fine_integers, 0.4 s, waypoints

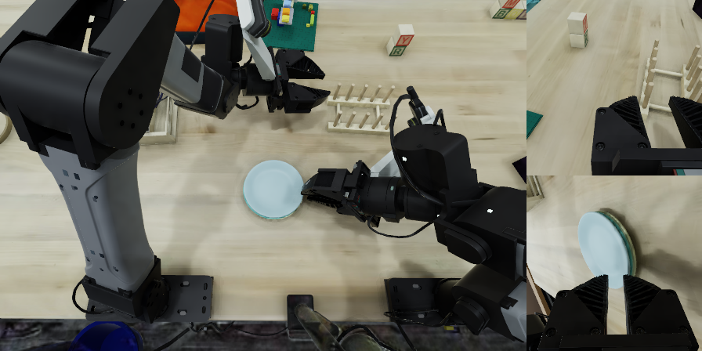R 177 -22 51, 28 71 -64, -21 -61 -76, 16. L 392 -48 78, 16 -96 -22, -99 -17 3, 38. Camera 22 57 530, 36 1 -93, 1 -100 -1
17669,-2192,5079,-22450,3939,-2059,1593,39211,-4840,7793,15145,-12503,11830,3792

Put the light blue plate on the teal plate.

16708,-3884,9920,-22333,3593,-2010,2426,39211,-4840,7792,15154,-12498,11816,3782
